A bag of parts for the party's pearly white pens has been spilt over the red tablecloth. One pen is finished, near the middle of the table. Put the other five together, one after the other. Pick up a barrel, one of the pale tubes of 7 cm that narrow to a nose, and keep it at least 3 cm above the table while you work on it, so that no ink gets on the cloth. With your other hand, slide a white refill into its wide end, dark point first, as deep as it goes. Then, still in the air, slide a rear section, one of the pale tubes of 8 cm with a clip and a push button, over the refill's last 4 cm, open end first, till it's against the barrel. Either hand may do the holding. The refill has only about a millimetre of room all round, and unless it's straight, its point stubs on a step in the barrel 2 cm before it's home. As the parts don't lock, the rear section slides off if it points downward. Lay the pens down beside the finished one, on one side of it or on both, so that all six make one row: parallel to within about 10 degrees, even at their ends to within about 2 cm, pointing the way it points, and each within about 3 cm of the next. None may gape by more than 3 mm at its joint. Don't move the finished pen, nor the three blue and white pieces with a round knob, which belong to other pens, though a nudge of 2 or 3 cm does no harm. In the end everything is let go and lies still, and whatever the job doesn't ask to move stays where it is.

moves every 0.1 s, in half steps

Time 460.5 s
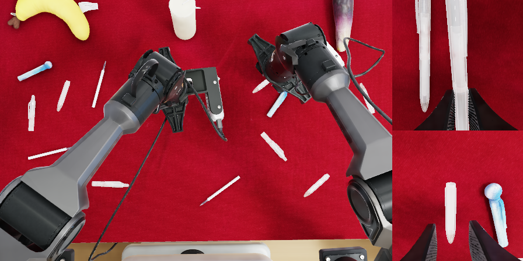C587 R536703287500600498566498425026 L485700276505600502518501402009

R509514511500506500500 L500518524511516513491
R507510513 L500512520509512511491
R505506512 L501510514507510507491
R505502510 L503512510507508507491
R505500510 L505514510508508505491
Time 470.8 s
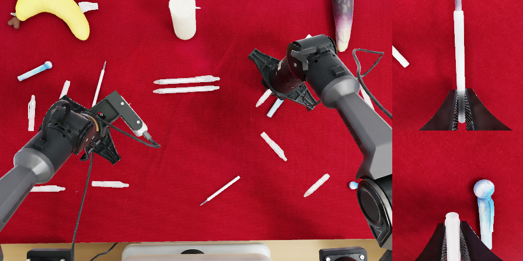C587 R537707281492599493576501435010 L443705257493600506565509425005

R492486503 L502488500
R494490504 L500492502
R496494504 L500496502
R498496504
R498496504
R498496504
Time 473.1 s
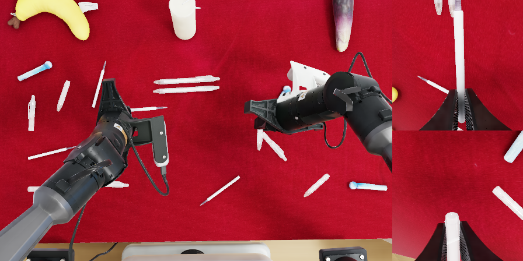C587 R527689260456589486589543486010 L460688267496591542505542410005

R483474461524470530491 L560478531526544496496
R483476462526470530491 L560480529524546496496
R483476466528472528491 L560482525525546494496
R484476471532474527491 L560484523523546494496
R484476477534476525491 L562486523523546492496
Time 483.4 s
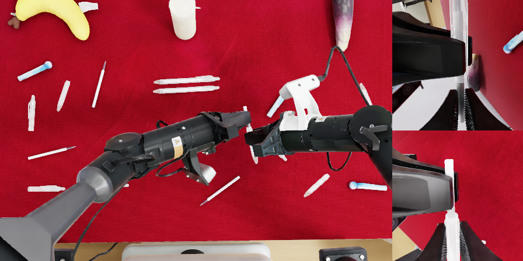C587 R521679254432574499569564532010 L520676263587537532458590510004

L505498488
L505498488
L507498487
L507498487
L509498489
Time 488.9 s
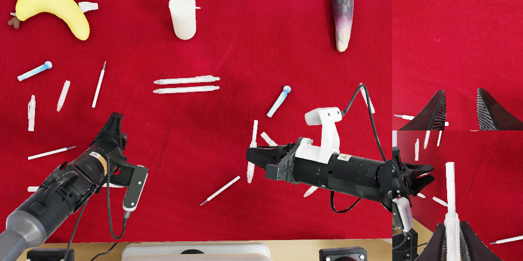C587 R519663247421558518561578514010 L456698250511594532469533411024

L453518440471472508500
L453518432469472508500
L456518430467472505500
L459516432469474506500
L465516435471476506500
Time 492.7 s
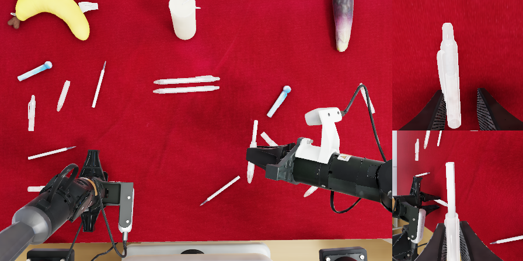C587 R519663247421558518561578514010 L443713225499600498497498400024

L501502508
L501500508
L501500508
L501500508
L501500508502500500475
L501500508502500500475
L502500504502500500487
L502496506502502500490
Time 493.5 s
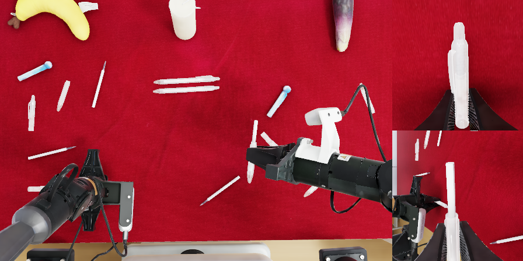C587 R519663247421558518561578514010 L443713225499600498498498400010

L502496504502502500490
L502496504502502500490
L509478515502496498491
L514458523502490498491
L537440541501476492491
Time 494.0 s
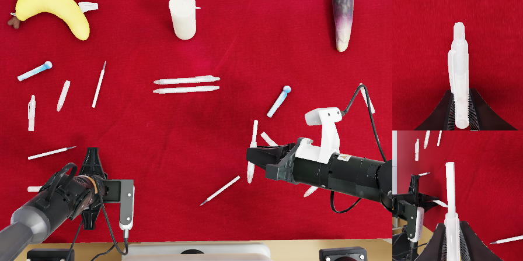C587 R519663247421558518561578514010 L444711227499600498500498400010

L554430555501464488491
L568434558499456484491
L570440554497456482491
L555454539497466484491
L557460535493468483491
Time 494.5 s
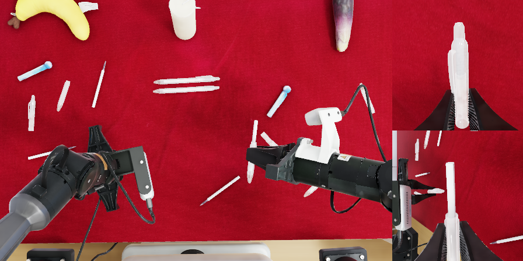C587 R519663247421558518561578514010 L455700238509600499526497403010

L563462535491466483491
L554466530493472485491
L560464531493470483490
L566462533491468481491
L558466527491472483491
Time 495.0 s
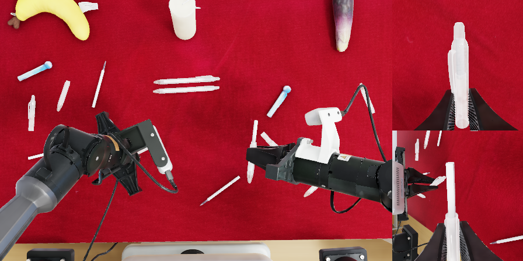C587 R519663247421558518561578514010 L464695244518598497544490411009

L564462529489472481491
L570460532488470479491
L562464527489474481491
L566460527490474479491
L572458530488472477491
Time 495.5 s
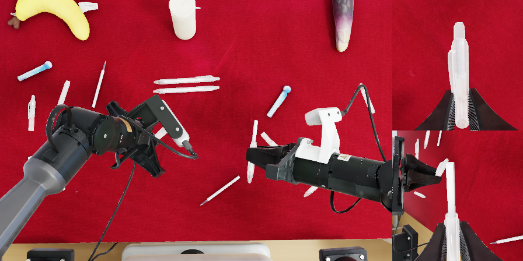C587 R519663247421558518561578514010 L475690251529596496559479422009

L564462525489476481491
L568458526488476479491
L574454526484474477491
L566458521486478479491
L570454522486478477491
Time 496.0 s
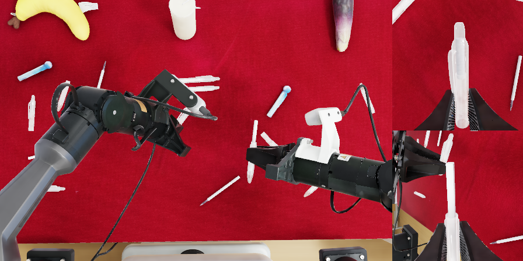C587 R519663247421558518561578514010 L488684258543590495570463439009

L574450522484476475491
L565456517486480477491
L569452520484480475491
L575448520480478472491
L565452515484484477491
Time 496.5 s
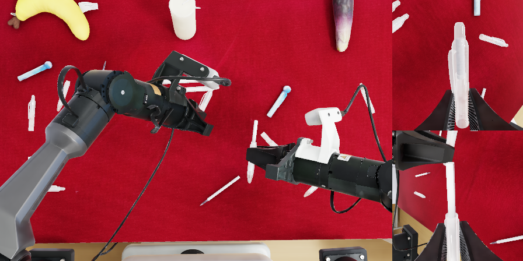C587 R519663247421558518561578514010 L499678264557582493572447456009

L569446516482482474491
L577440516478480472491
L585432519473478468491
L589428517471476464491
L586428509469478463491
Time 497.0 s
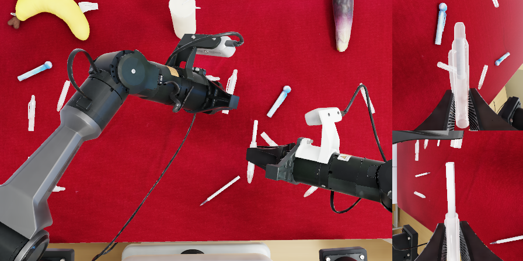C587 R519663247421558518561578514010 L513670269572569492567429479009

L582428503469480463491
L563442491476488472491
L543456483486494479491
L530466478491498485491
L524472478493498487491
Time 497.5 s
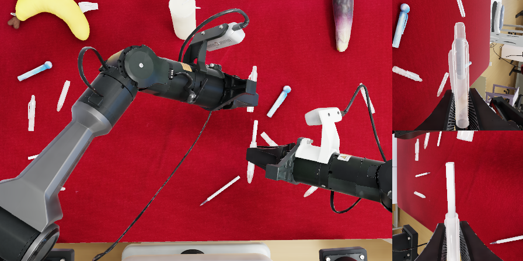C587 R519663247421558518561578514010 L521664269581558490558418496009

L518474481497500492491
L515474489501500492491
L513470493504500494491
L510470495504500494491
L511472493504502494491
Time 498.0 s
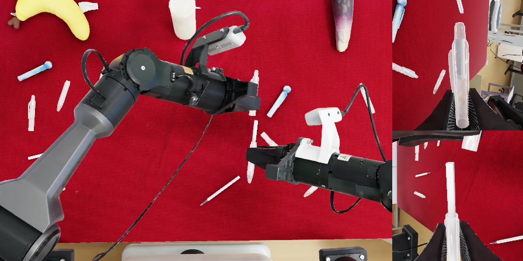C587 R519663247421558518561578514010 L522665267582557489557418499009

L511470493504502494491
L508474495504502494491
L506480498
L504490500
L502496500
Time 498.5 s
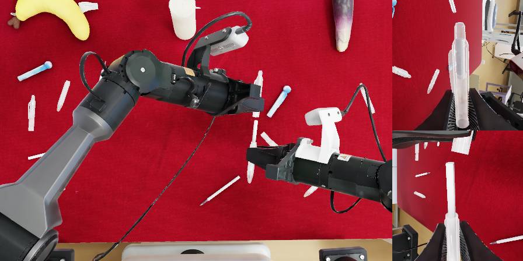C587 R519663247421558518561578514010 L523662267583555489555417498009

hold
hold
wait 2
L500494498
L500488494502504500491
L500490494
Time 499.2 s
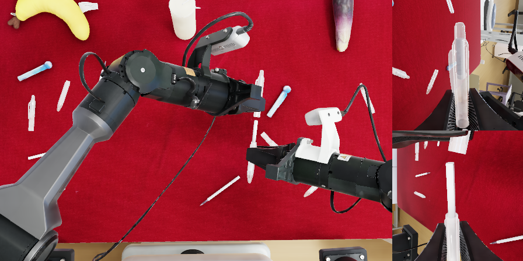C587 R519663247421558518561578514010 L523661267583555489555416496009

L501496490
L497504484
L497508482
L495510482
L495508484
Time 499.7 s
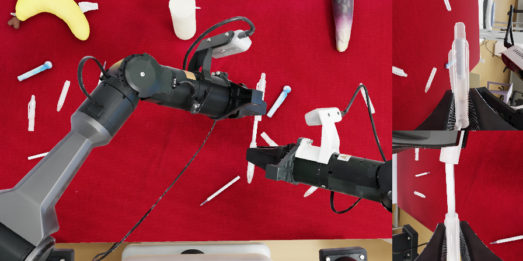C587 R519663247421558518561578514010 L524659265583554489554416494009

L495502486
L495500486
L495500484
L495500484
L495502484
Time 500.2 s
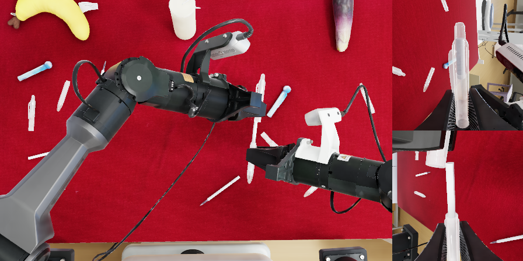C587 R519663246421558518561578514010 L523657264584554491554416494009

L495506484504498502491
L495510486512498501491
L497512488520496500491
L499512492528492498491
L499512492528492498491
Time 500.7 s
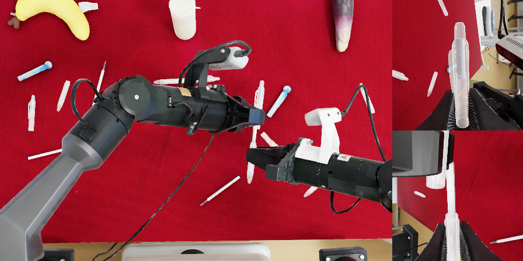C587 R519663246421558518561578514010 L523657261584554497553416486009

L499512490528492498491
L499512488518496499491
L497514486508498501491
L498516480
L496516476
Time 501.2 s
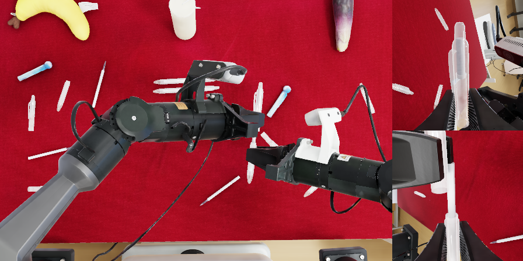C587 R519663246421558518561578514010 L523657260585552509553418477009

L498516476
L500518472496504502491
L501520466496504504491
L501520466494506504491
L503520462494506504491
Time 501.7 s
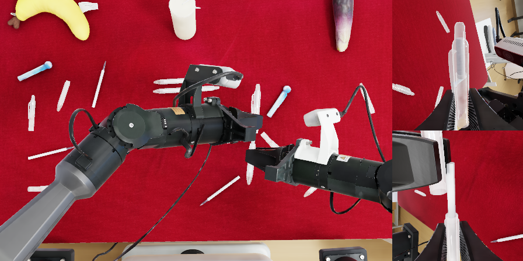C587 R519663246421558517560578514010 L522657260585552511553418477009

R502500504 L503522458494508504491
R502500504 L503522458494508504491
R504500504 L504524456492510503491
R504500506 L506524454492510503491
L503520464494508502491
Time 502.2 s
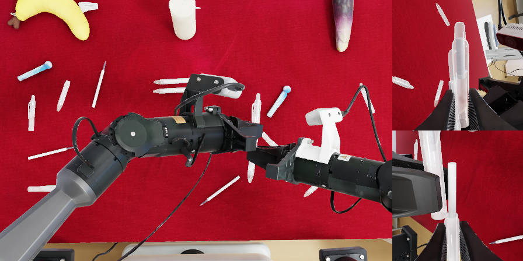C587 R520664247421559518561578513010 L522658256584553510553419477009

L500514476494506502491
R496498498 L499514482496506502491
R496498498 L501512484496504502491
R496498498 L499512484496504502491
R498498498 L499514484494504502491
L501512486496504502491
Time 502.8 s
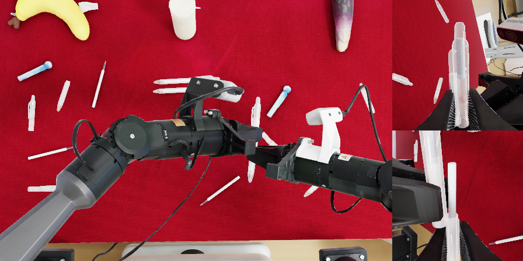C587 R520664247421559518561578513010 L522659255585553509553418477009

L501510490
R498498498 L501510490
L501508490
L501508492
L500506494
L502506496
L502504496
L500504496
L502504496
L502504496
L500504496
L500504496
L500504496
L500504496
L500504496
L500504496
L500504496
L500504496
L500504496
L500504496
L500504494
L500504494
L500504494
L500504494
L500504494
L500504494
L500504494
L500504494
L500504494
L502504494
L496496500
L492488503
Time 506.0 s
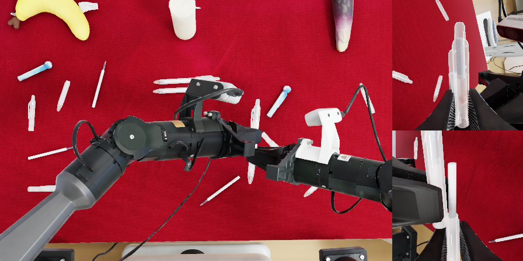C587 R520664246421559517561578514010 L522659254585553508553418477009

L490482519
L491476533
R502504500 L494476552
R502510496 L495478566
R503512492 L496478576
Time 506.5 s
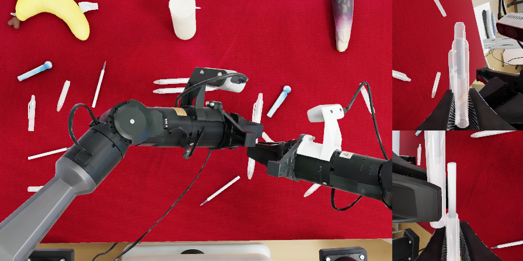C587 R520662249421558520561578514010 L522657257585553501552418477009

R501512488496498498491 L495478586504492498491
R499510484494496498491 L499484582496490500491
R499510484494496498491 L502492572486492501491
R499510486496496498491 L501502558478494502491
R501508490 L496508548476496502491
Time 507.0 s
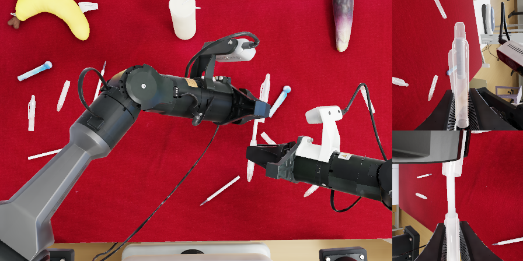C587 R519663247421558518560578514010 L525658264584554493553416485009

R502508496 L491508537478496502491
R504506500 L489502533482494503491
R504504502 L489494533490492501491
R504502502 L487490531498490500491
R502502504 L488486525504490498491
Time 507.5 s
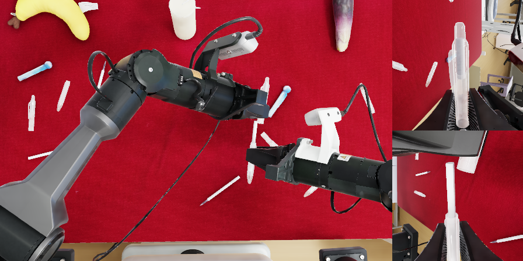C587 R519663246421559517561578514010 L525661264582555484555417496009

L486486523506490496491
R502500504 L488486521508490497491
L490478527510490497491
L493470534510488495491
L495470534510488495491
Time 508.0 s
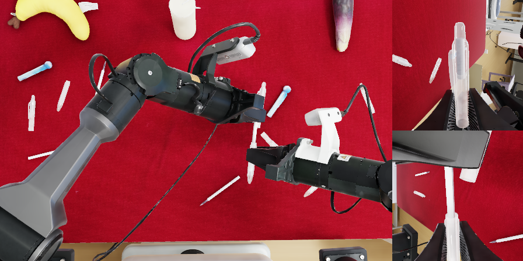C587 R519663246421559517561578514010 L524663262581556483556417496009

L493470534510488495491
L493472534510488495491
L494476530508490495491
L494484524504492496491
L497488516502494496491
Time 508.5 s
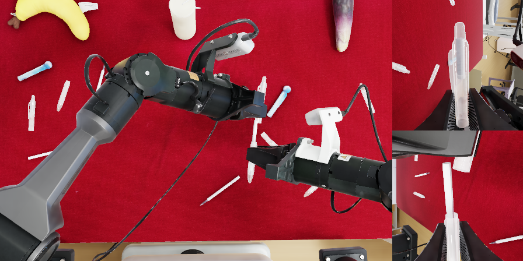C587 R520663247421559518561578514010 L524661264582555487555417495009

L497490510
L497490508
L498494504
hold
L502506496
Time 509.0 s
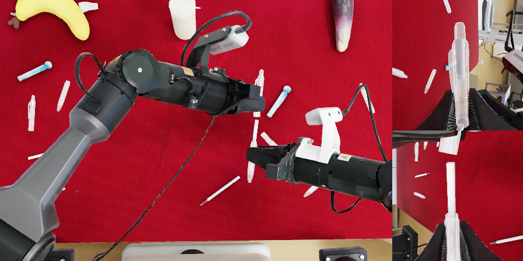C587 R520663247421559518561578514010 L523659266584554490554416496009

L502508496
L504508494
L504506496
L502506496
L502506496
L502506496
L502506496
L502504498
L500504500
L500504500
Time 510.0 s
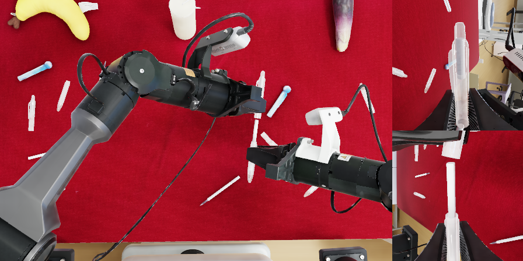C587 R520663247421559518561578514010 L524659266583554489554416496009

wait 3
L498502498500502500491
L498504496502504500491
L499504492
L499504492
L499504490
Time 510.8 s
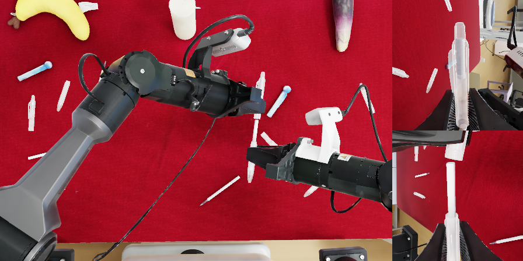C587 R520663247421559518561578514010 L524660266583554489554416494009

L499502488
L497498488
L497492488
L497486488
L499484486
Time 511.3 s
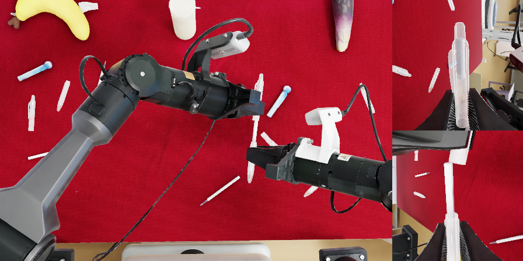C587 R519663247421559518561578514010 L523661265583555489555416494009

L499486486
L499488486
L499488486
L499488486
L499488486
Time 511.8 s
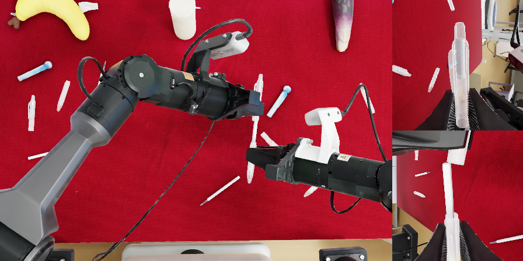C587 R519663247421559517561578514010 L523661265583555489555416494009

L501488486
L501490488
L501492490
L501498492
hold
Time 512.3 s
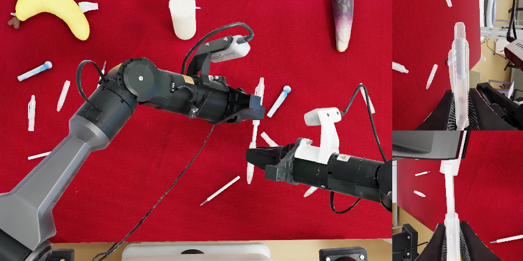C587 R519663246421559517561578514010 L523659263583555488554416494009

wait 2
L498500498506498498491
L498498496514496497491
L499500492524494496491
L501500490530494496491
L501502488532494499491
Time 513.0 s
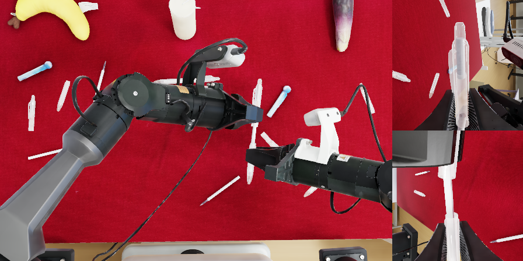C587 R519663246421559517561578514010 L522659262585553498553416486009

L501502486530494498491
L501504486520496500491
L501504488512498499491
L499502492506498500490
L499502492
